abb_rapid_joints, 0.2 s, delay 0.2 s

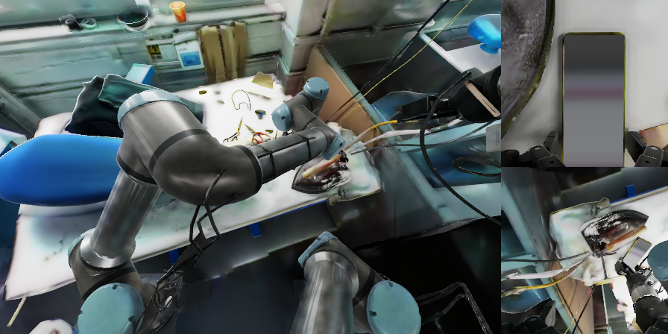R joints 45 -126 111 -95 -71 -42, 373 -372 402, 45 0 -89, 0 100 0, 87. L joints 38 -43 71 -117 -90 -26, 570 -204 7, -1 1 -100, 44 90 0, 79. Camera 73 -1 751, 47 0 -88, -1 -100 -1
T_ROB_R: MoveAbsJ [44.7,-125.8,111.5,-95.3,-71.3,-41.9], vmax, fine, tool0;
T_ROB_R: g_MoveTo 87.4;
T_ROB_L: MoveAbsJ [38.4,-43.5,71.3,-117.3,-90.1,-25.6], vmax, fine, tool0;
T_ROB_L: g_MoveTo 78.5;

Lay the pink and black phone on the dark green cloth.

T_ROB_L: MoveAbsJ [38.5,-43.6,71.3,-117.4,-90.1,-25.5], vmax, fine, tool0;
T_ROB_L: g_MoveTo 38.7;
